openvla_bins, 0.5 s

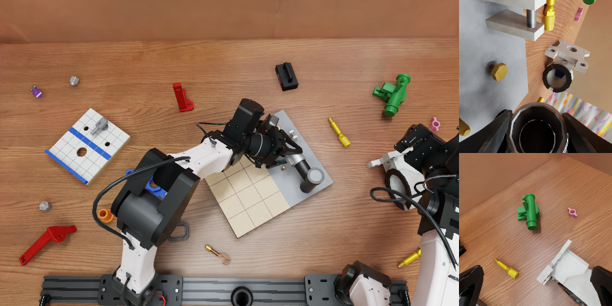R 416 -21 679, 33 -49 81, 82 58 1, 94. L 165 3 848, 90 21 39, 44 -54 -72, 41. Camera 888, 0 -36 -93

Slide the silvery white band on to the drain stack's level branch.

128 128 128 128 128 128 255 136 141 123 125 129 131 0
